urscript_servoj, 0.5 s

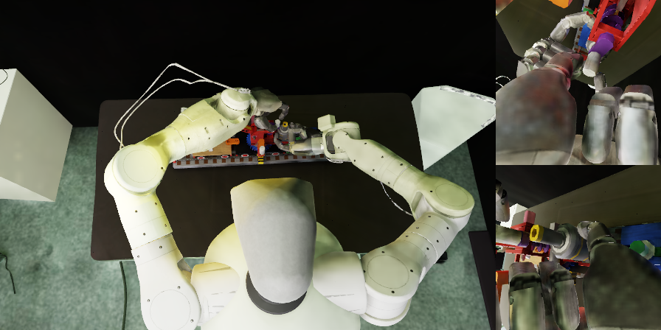R joints 67 -50 5 87 127 -42 -16, 504 -87 161, 80 48 -35, 51 -86 0, 40, tips -35 -72 201, -32 -121 202, -15 -76 99, 4 -80 92, 22 -87 79. L joints 113 -19 -34 79 -66 8 5, 500 -58 229, -19 -28 -94, 84 -55 -1, 28, tips -34 86 194, -32 121 194, -12 79 97, 5 80 91, 24 86 80. Camera 3 52 1301, 32 -1 -95, -7 -100 -1
servoj([1.1775, -0.8648, 0.0952, 1.5268, 2.2225, -0.7392, -0.2799]) # right
rq_move(147) # right
set_thumb([-0.035, -0.072, 0.201]) # right
set_index([-0.032, -0.121, 0.202]) # right
set_middle([-0.015, -0.076, 0.099]) # right
set_ring([0.004, -0.080, 0.092]) # right
set_little([0.022, -0.087, 0.079]) # right
servoj([1.9715, -0.3316, -0.5991, 1.3795, -1.1565, 0.1452, 0.0804]) # left
rq_move(180) # left
set_thumb([-0.034, 0.086, 0.194]) # left
set_index([-0.032, 0.121, 0.194]) # left
set_middle([-0.012, 0.079, 0.097]) # left
set_ring([0.005, 0.080, 0.091]) # left
set_little([0.024, 0.086, 0.080]) # left

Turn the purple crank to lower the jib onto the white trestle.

rq_move(180) # right
set_thumb([-0.035, -0.071, 0.202]) # right
set_index([-0.032, -0.120, 0.201]) # right
set_middle([-0.015, -0.076, 0.100]) # right
servoj([1.9614, -0.3273, -0.6031, 1.3737, -1.1632, 0.1356, 0.0808]) # left
rq_move(175) # left
set_thumb([-0.034, 0.087, 0.194]) # left
set_index([-0.032, 0.120, 0.193]) # left
